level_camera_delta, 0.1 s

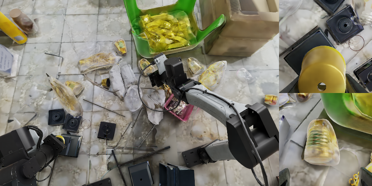R 81 680 325, -41 66 63, 84 1 54, 81. L -316 604 -21, -16 96 25, 68 -7 73, 48. Camera 765, 0 96 29, 100 0 0

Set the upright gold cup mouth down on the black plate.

R498506496498498498501 L491504496500499510456
